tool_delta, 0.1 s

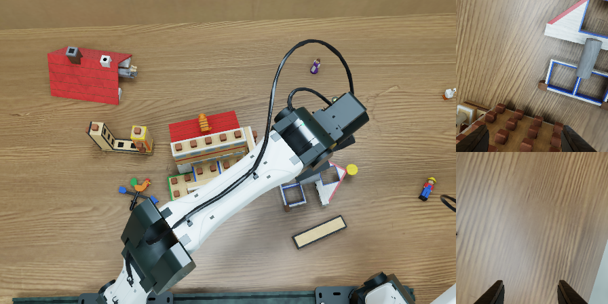R 483 735 79, 39 91 13, 34 0 -94, 33. L 141 716 263, 11 94 32, 42 25 -87, 43. Camera 906, 0 94 34, 100 0 0

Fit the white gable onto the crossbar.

R501498499500501499500 L531546526500500515499
